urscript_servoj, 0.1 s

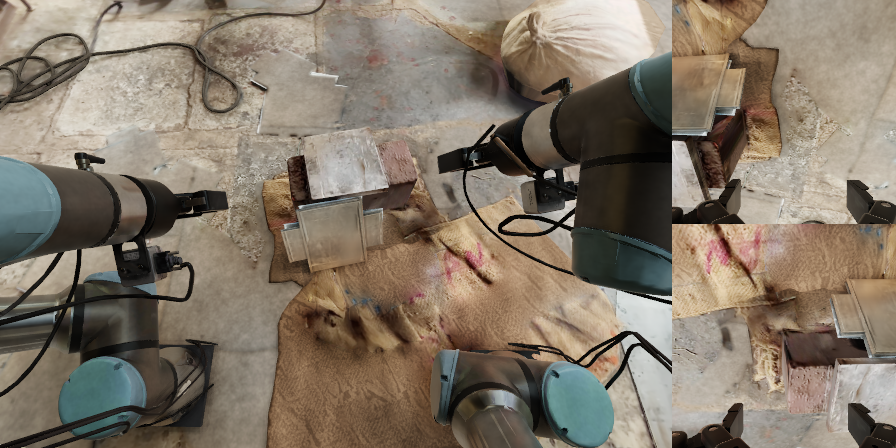R joints 84 -122 124 -114 -78 -15, 375 -217 329, 40 17 -90, -23 97 9, 86. L joints 15 -138 127 -87 -66 -82, 288 238 326, 43 -2 -90, -14 99 -9, 86. Camera 75 -1 780, 38 1 -93, 1 -100 -1
servoj([1.4688, -2.1366, 2.1670, -1.9982, -1.3563, -0.2649]) # right
rq_move(6) # right
servoj([0.2677, -2.4110, 2.2146, -1.5255, -1.1466, -1.4335]) # left
rq_move(5) # left

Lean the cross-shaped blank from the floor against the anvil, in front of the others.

halt
